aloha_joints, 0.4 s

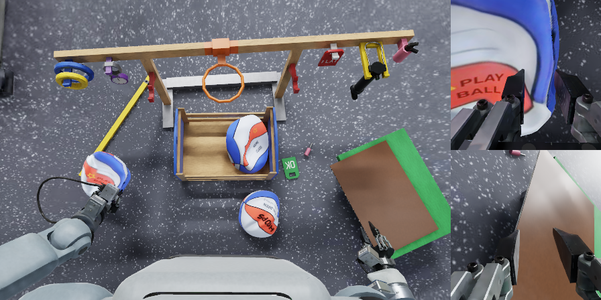R joints -130 73 61 101 -31 27 -5, 143 -458 194, 80 1 -60, 52 -51 69, 34. L joints 99 -9 0 -111 -49 8 -21, 275 375 150, 53 -7 -85, -49 -84 -24, 26. Camera 155 -8 1213, 24 1 -97, 0 -100 -1
[1.720, -0.155, -0.004, -1.943, -0.854, 0.137, -0.366, 0.26, -2.267, 1.274, 1.060, 1.768, -0.549, 0.477, -0.093, 0.34]

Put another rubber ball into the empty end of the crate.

[1.668, -0.160, 0.033, -1.944, -0.567, 0.121, -0.249, 0.00, -2.164, 1.264, 0.906, 1.495, -0.961, 0.572, 0.459, 0.33]
